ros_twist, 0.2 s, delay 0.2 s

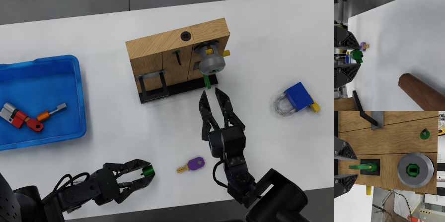R 485 -104 160, 94 10 -33, 12 -99 4, 26. L 322 82 56, 23 -79 -57, 96 28 0, 26. Camera 233 38 1178, 22 -2 -98, -11 -99 0

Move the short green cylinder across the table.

right_twist: {linear: {x: 0.055, y: 0.000, z: -0.023}, angular: {x: 0.00, y: 0.00, z: 0.00}}
right_gripper: {position: 0.026}
left_twist: {linear: {x: 0.003, y: 0.001, z: -0.049}, angular: {x: 0.01, y: 0.02, z: 0.01}}
left_gripper: {position: 0.000}
